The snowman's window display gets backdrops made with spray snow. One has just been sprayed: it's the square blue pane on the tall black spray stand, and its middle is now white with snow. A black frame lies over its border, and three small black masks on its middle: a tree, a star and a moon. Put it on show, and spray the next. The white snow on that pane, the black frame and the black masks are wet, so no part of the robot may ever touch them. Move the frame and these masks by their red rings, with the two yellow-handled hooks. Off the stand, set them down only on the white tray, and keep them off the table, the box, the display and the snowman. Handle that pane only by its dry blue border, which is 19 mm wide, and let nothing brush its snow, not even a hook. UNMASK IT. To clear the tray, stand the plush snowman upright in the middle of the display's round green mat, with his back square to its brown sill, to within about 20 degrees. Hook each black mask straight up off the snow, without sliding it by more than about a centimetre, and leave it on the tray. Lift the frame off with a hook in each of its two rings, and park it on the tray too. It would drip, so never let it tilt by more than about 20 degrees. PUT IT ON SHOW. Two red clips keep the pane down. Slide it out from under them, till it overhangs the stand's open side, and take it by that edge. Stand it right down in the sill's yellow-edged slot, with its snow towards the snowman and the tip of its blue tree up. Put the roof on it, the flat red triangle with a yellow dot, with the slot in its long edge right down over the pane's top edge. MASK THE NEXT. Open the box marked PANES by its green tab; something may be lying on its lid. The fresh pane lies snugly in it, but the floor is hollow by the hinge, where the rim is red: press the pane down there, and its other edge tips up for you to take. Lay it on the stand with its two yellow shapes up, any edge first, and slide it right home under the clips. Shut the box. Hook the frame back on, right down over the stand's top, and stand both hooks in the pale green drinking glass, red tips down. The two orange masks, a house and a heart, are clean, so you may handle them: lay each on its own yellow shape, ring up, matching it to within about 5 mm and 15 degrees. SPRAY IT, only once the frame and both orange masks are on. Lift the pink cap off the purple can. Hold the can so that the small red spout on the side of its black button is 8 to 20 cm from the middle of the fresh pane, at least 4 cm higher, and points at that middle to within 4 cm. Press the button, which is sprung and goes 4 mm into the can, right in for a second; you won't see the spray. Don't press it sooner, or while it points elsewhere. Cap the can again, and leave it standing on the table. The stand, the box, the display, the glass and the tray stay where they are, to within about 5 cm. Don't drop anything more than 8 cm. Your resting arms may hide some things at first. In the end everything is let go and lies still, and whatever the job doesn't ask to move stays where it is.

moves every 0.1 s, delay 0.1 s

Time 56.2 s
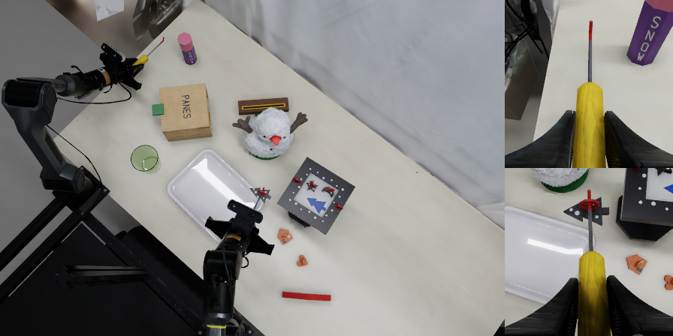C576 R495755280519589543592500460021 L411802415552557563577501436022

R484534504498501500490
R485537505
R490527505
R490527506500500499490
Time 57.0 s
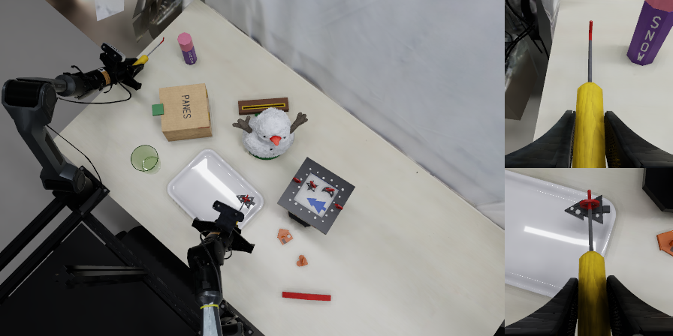C576 R485776282518591537591499459021 L411802415552557563577501436022

R500521510490500504490
R501517509491499504490
R502512510492499504490
R503510510492499504490
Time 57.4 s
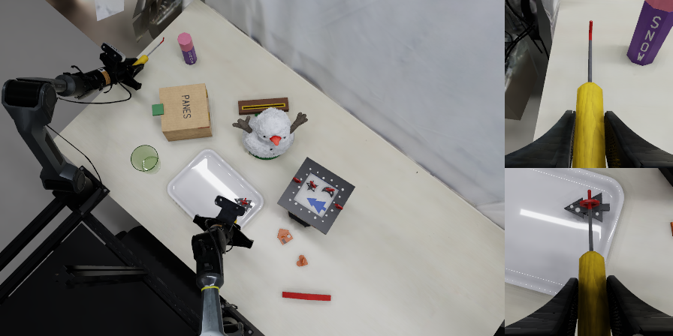C576 R485784283514595527591499459021 L411802415552557563577501436022

R502507509494499503490
R502507505495499501490
R502506503496500500490
R502506502497500500490
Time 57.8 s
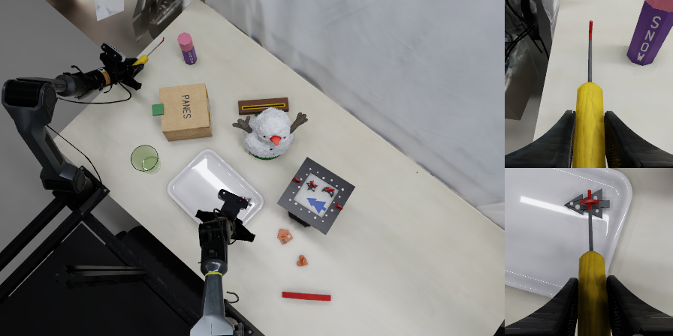C576 R485788286510597521591500459021 L411802415552557563577501436022

R502506502
R502505503498500500490
R502506503
R501506504
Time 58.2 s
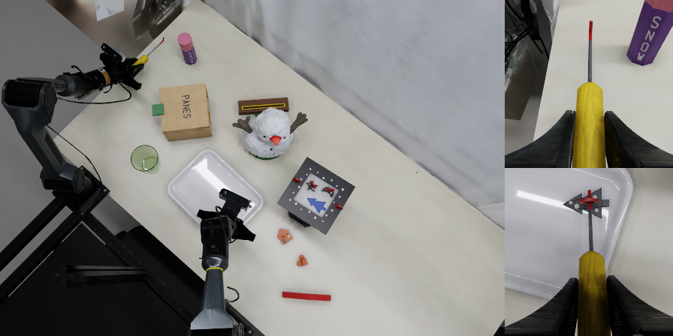C576 R485790285509598518591499459021 L411802415552557563577501436022

R501502504
R501501503
R501500502
hold
